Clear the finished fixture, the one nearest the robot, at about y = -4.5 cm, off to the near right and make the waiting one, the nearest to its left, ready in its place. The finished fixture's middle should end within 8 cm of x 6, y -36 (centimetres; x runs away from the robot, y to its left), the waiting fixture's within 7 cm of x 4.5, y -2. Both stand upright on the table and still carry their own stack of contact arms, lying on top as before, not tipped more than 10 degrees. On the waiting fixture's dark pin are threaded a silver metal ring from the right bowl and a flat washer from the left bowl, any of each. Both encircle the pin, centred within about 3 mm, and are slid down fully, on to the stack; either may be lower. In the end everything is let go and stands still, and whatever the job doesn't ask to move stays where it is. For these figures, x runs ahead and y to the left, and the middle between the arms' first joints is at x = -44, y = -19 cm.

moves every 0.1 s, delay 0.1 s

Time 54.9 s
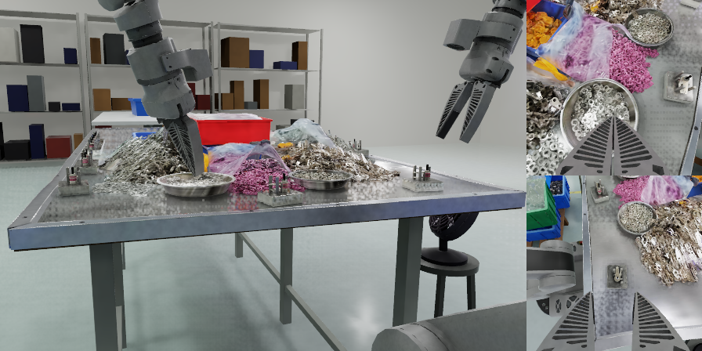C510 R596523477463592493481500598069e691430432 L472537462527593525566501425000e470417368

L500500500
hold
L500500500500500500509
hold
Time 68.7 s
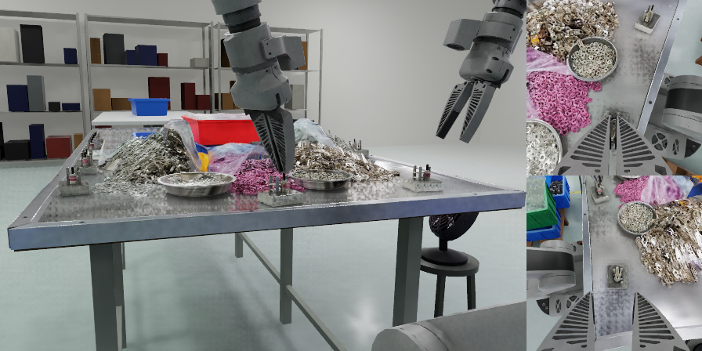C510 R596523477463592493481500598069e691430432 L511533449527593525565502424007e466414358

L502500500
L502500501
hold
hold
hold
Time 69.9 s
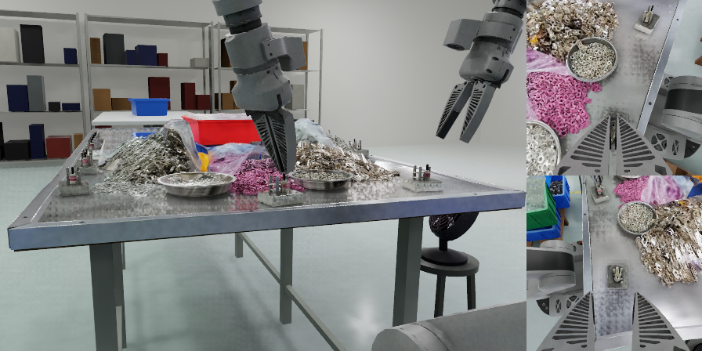C510 R596523477463592493481500598069e691430432 L512534450527593525565501424007e466414358

L500502500
L500502500
L500503500
L500503500
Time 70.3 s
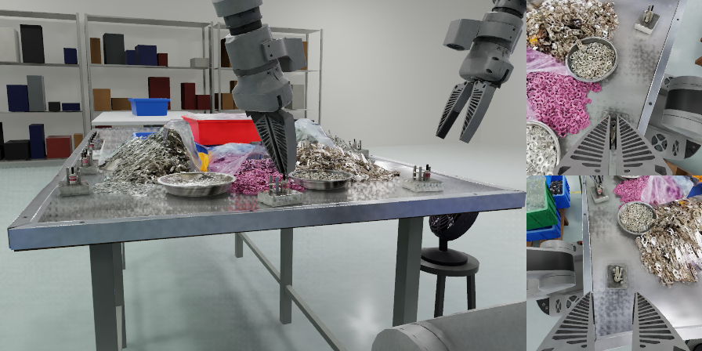C510 R596523477463592493481500598069e691430432 L512534450527593525565501424007e466414358

L500503500
L500504500
L499504500
L499504499
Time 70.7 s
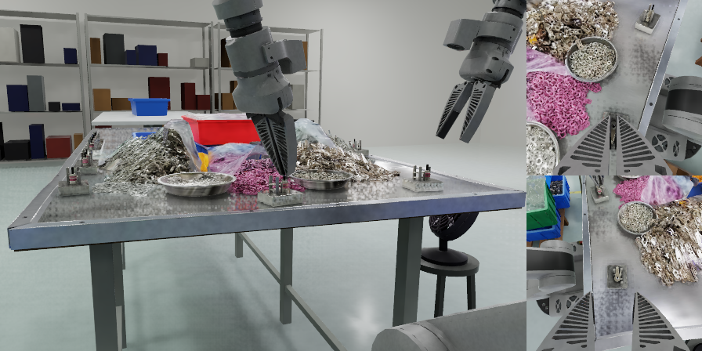C510 R596523477463592493481500598069e691430432 L512535450527593525565501424007e467415358

L499503499
L499502499
hold
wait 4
L500500500500500499514
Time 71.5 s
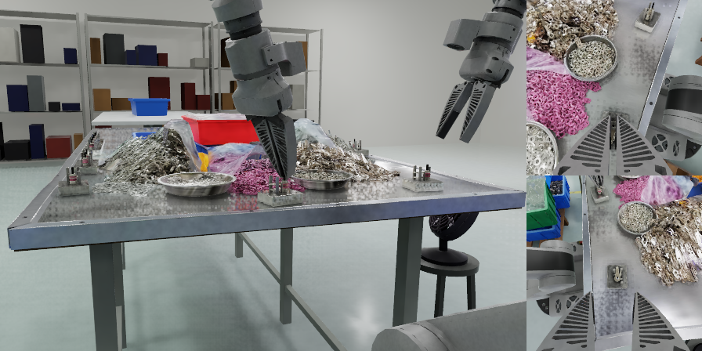C510 R596523477463592493481500598069e691430432 L512536450527593525565501424007e467415358

L500500500500500499506
hold
hold
hold
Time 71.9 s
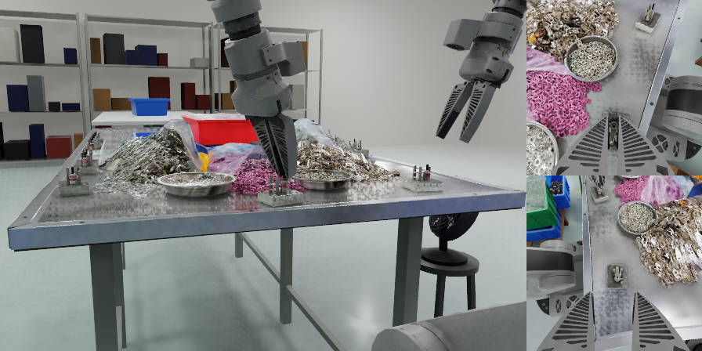C510 R596523477463592493481500598069e691430432 L512536450528593525565501424014e466415358

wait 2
L500490500
L499480500
L490477493500500500534
L483479486500500500534
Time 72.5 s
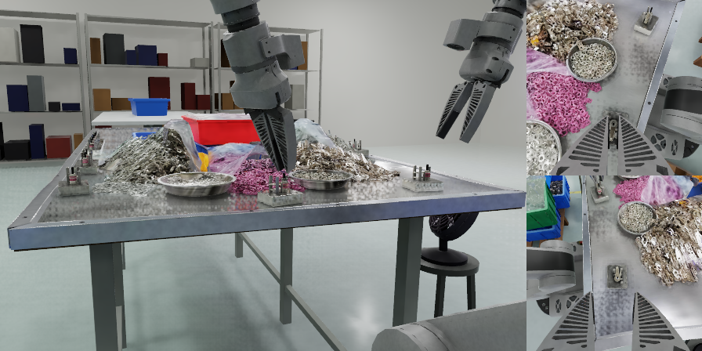C510 R596523477463592493481500598069e691430432 L511530448528593524565500424029e466413356

L483486488500499501519
L490492493
L494496495
L495497496
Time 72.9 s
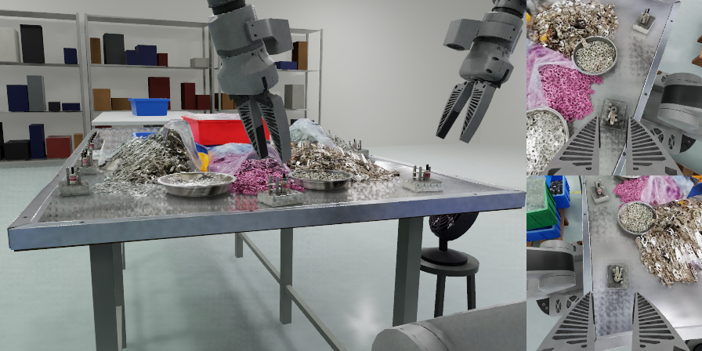C510 R596523477463592493481500598069e691430432 L506527444527593524566500424047e465411350

L496496497
L497496497
L497497498
L497497498
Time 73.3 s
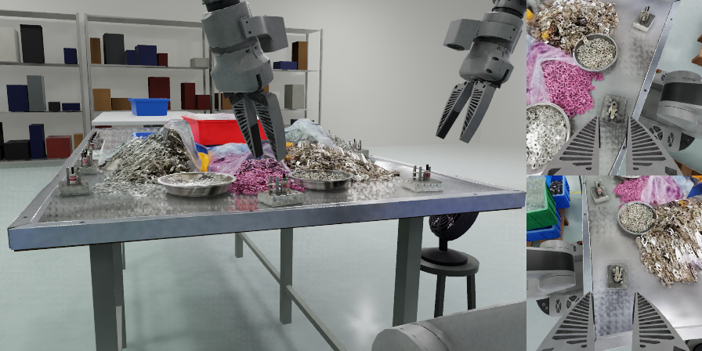C510 R596523477463592493481500598069e691430432 L504527443527593524566500425047e465411348

L499497499
L501498500
L502499501
L501499501
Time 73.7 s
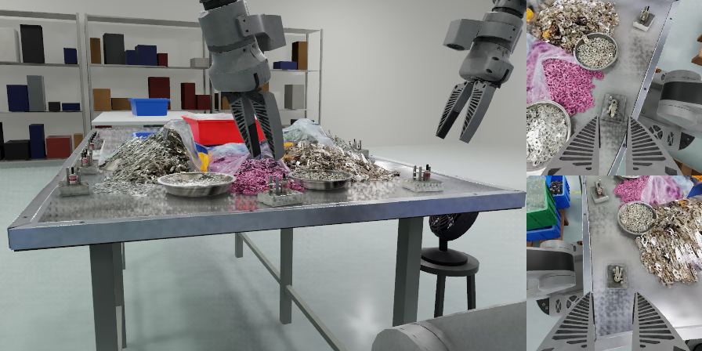C510 R596523477463592493481500598069e691430432 L503526442527593524566500425047e465411347

hold
hold
hold
hold
